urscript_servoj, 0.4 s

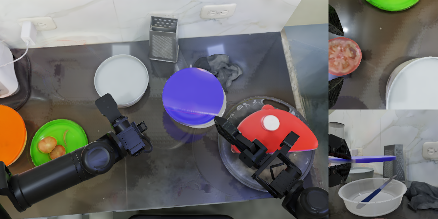R joints -7 -56 51 -116 -129 -8 13, 435 -63 133, 72 69 -11, -8 -8 -99, 9. L joints -52 57 -77 -119 134 -10 83, 402 217 38, 21 15 -97, 58 -82 0, 76. Camera 185 90 1022, 30 0 -95, 1 -100 0
servoj([-0.1308, -0.9833, 0.8841, -2.0308, -2.2566, -0.1355, 0.2203]) # right
rq_move(231) # right
servoj([-0.9083, 0.9892, -1.3523, -2.0805, 2.3416, -0.1752, 1.4524]) # left
rq_move(50) # left

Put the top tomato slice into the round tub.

rq_move(255) # right
servoj([-0.9083, 0.9883, -1.3523, -2.0805, 2.3416, -0.1755, 1.4545]) # left
rq_move(72) # left
